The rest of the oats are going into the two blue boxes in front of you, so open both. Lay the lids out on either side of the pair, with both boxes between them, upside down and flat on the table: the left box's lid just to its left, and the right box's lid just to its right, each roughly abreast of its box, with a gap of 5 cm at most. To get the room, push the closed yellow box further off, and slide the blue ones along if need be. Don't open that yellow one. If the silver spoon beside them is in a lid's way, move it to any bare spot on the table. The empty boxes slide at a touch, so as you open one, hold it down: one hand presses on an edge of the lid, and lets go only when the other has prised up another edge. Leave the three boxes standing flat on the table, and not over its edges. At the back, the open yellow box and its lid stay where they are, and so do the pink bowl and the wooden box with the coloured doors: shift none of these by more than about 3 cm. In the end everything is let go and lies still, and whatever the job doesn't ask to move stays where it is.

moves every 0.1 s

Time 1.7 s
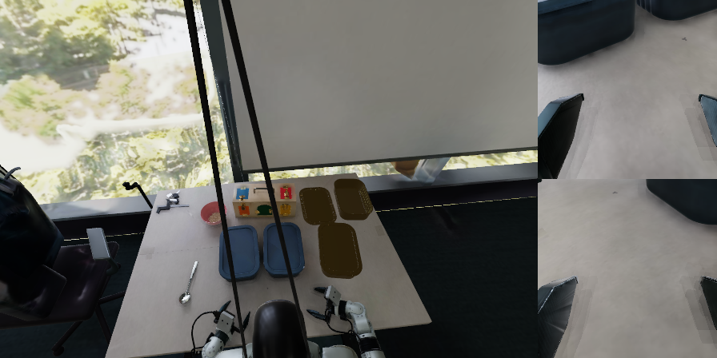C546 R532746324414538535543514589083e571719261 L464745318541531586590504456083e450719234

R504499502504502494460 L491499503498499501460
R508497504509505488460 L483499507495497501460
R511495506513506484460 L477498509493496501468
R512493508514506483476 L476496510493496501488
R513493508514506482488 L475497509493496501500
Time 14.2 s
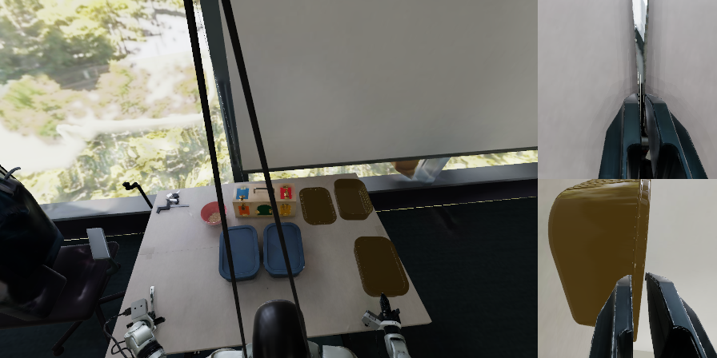C546 R600735325512512599502401512008e576704247 L378750314479578558593497537004e423705263

R506500497 L499495504
R505500498 L499496503
R503500498 L500497503
R502500499
hold
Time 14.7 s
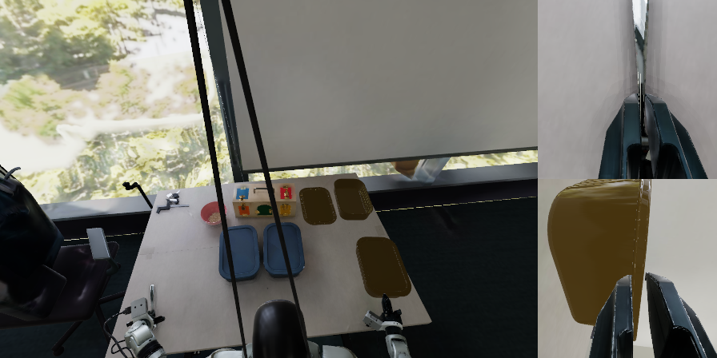C546 R601735325514512598501401512008e576704246 L378749315479577560593498536004e423705263

hold
hold
R500501500500500500517 L500500500500500500521
R500501500500500500517 L500500500500500500521
R498499500501499500512 L500500500500500500514
R497499501
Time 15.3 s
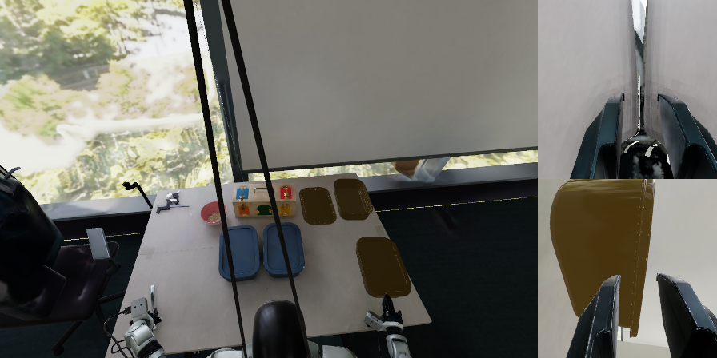C546 R602735324515513598501401513023e576704246 L378748315479577560593498536024e423705263

R497499501
R498500501
R498499501
R497500496 L500486500
R498500490 L501472500500501501500
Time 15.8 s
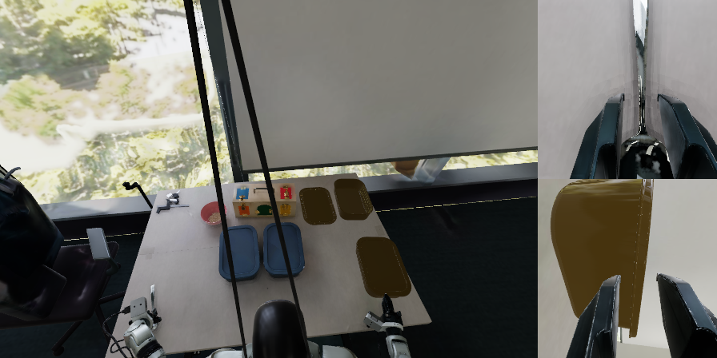C546 R601735324514512598501401513023e576704246 L378746315478577559593499536024e423705262

R495500488 L509473502502505505500
R493499489 L517482505505509508500
R486497495501498500500 L522489509508513512500
R482498499501497500500 L524491511509514514500
R476498504501496500500 L525492511510515516500
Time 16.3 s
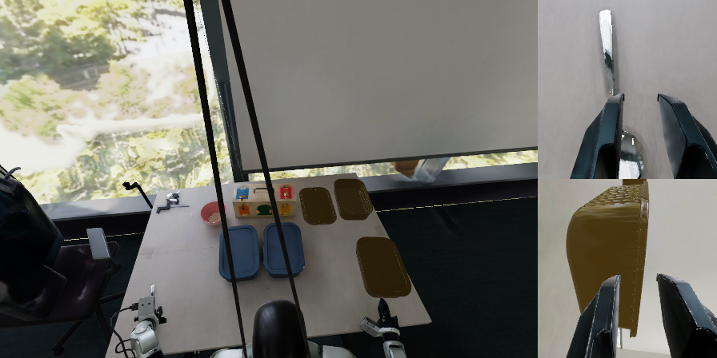C546 R597735321511512599501401512023e575703243 L385741316477571566597509523024e425707255

R472500506500495500500 L524492510509515517500
R468502507499494500500 L524492510509516518500
R468502507499494500500 L525493510509516518500
R468502507499495500500 L526496509509516517500
R468501508499495500500 L525496508508516517500
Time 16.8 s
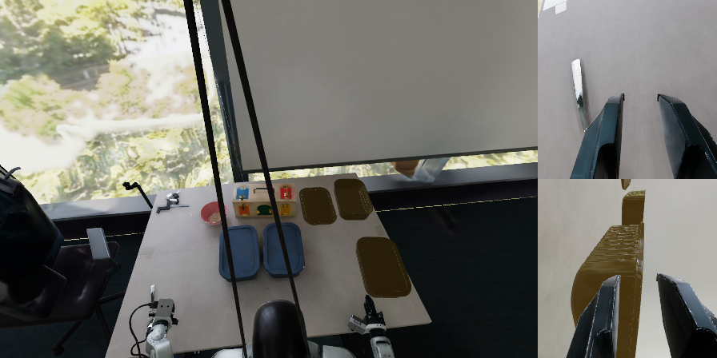C546 R583735324503512599500401512023e573704241 L397738321479554581594534502024e431712246

R467501509500494500500 L526497508508516517500
R467500509500494500500 L526498507508515517500
R467501508500494500500 L527498506508515517500
R466501508500494500500 L527498506508516517500
R466501508500494501500 L527499506508516516500
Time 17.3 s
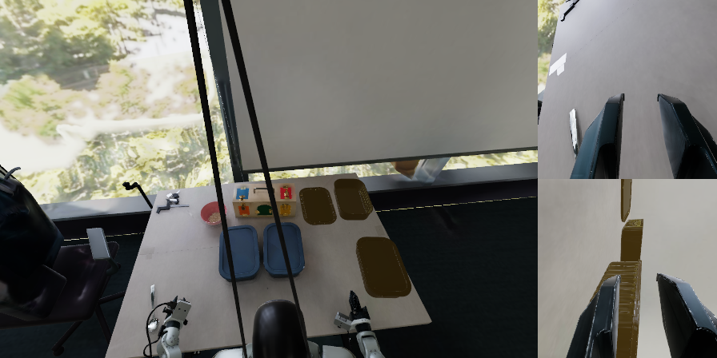C546 R569735328494512599498401512023e571708242 L408736325487539591580558487024e435714242

R466501508500494501500 L527500506508515516500
R466500507500494501500 L526502504507514516500
R465500507500494500500 L526502504506515516500
R465500508500494500500 L526502504506515516500
R464500508500494500500 L526502504507515515500
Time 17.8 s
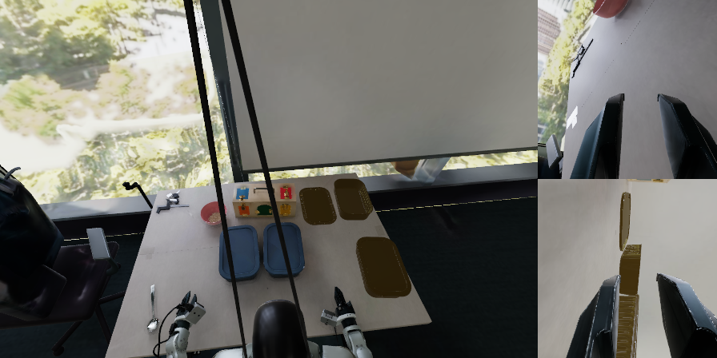C546 R557736331486512598497401512023e569712244 L418736328499528596561576478024e436715242

R464500507499494501500 L527502505507515515500
R464499507500493501500 L526502504507515515500
R464499507500493501500 L527502504506515516500
R464499507500493501500 L526502504506515516500
R464499507500494501500 L527503504506515515500
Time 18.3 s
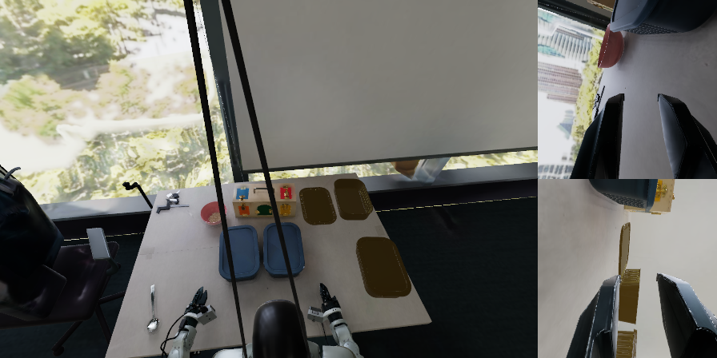C546 R542736335477513596496401513023e566718248 L430735331517518597530593477024e435716245

R463498507500493501500 L526503504507515515500
R465498506500494501500 L525503504506514514500
R469498505500494501500 L521503503505512512500
R474498504500495501500 L517504502503510509500
R482498502500496501500 L510504500502506505500
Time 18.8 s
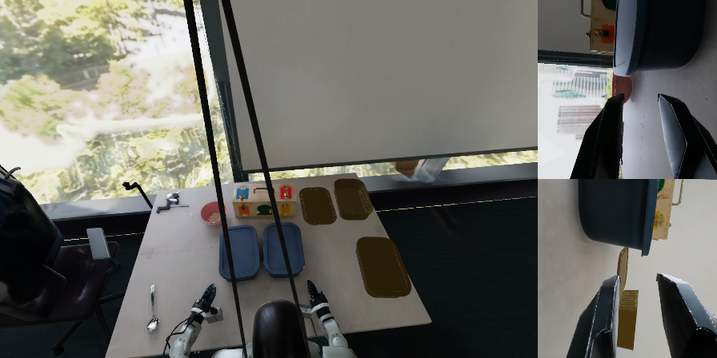C546 R530736338470514594495401513023e563723253 L440734334533515593507598482024e434717249

R484499501 L509503500501504504500
R485498501501497501500 L508502500501504503500
R484498502501497501500 L509501501502504503500
R485498502501497501500 L509501501502504503500
R485497501500497501500 L508502501502504503500
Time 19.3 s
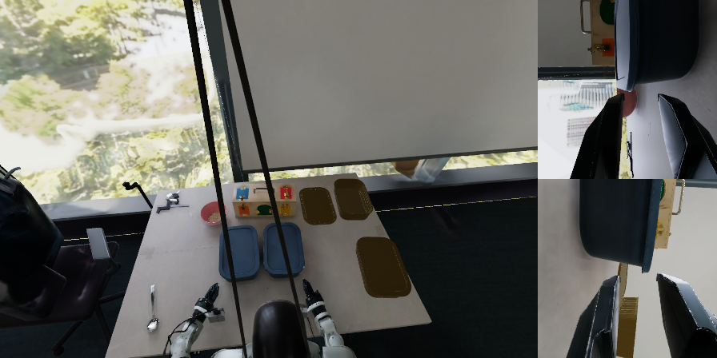C546 R526737339467514593494401513023e562724255 L443735334538515592498599485024e433717251

R485497501 L508501500502504503500
R486496501501497502500 L508501500501504502500
R488496501501498502500 L505502500
R491497500 L503501500
R492496499 L501502499
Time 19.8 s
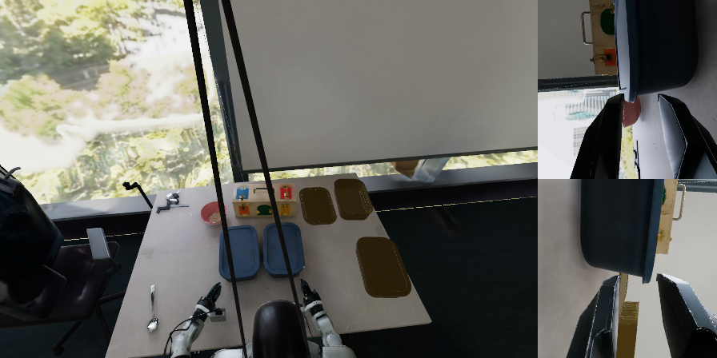C546 R524737339466514593494401513023e561725256 L445734335541515590494599487024e433717252

R493496500 L501502499
R493495500 L501502499
R493496500
R495496499
R497497499
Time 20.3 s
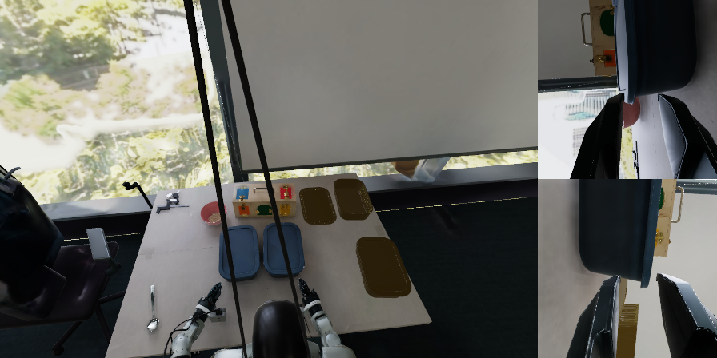C546 R523736339465514593495401513023e560725256 L445735335541515590494599487024e433717252

R498498500
hold
hold
hold
hold
R498499505 L503499506
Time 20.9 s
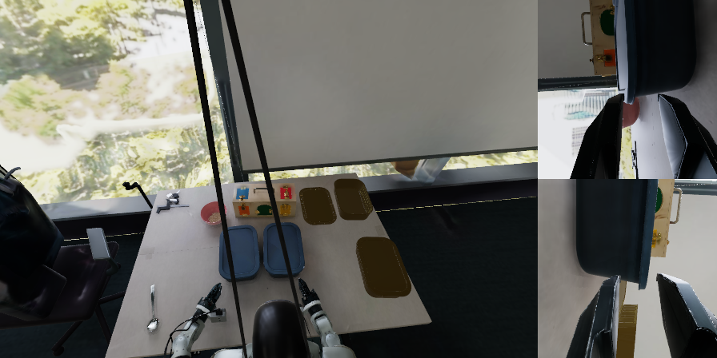C546 R522736340465513593495401512023e560726257 L445735335541514590495599486024e433717252

R496499509 L506499511500499500500
R496501511 L507500513
R497503509 L507500511
R498503507 L506499509
R498503506 L505499508
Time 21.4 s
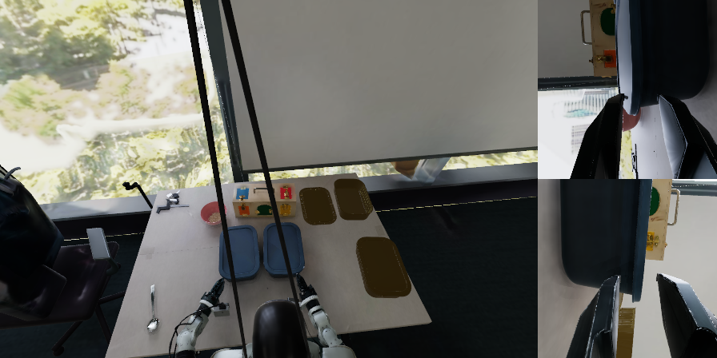C546 R520735344465512593495401512023e559727260 L447735339540514590496599486024e434719255

R498503506 L505499508
R498503507 L504500508
R498503507 L504501507
R499502505 L503501504
R500502502 L502500502
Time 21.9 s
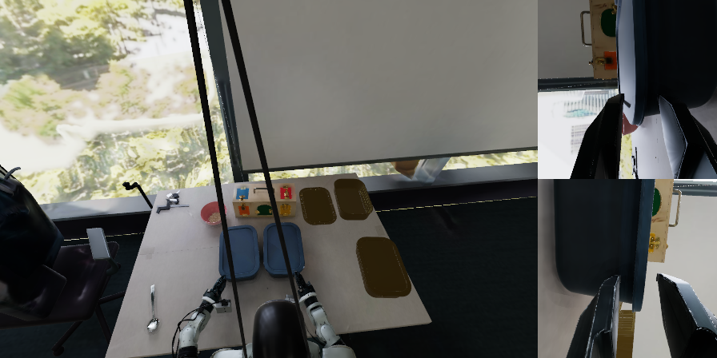C546 R519735346465513593495401512023e558728263 L449735342540514590496599486024e434720257

R501502500 L501500501
hold
hold
hold
hold
hold
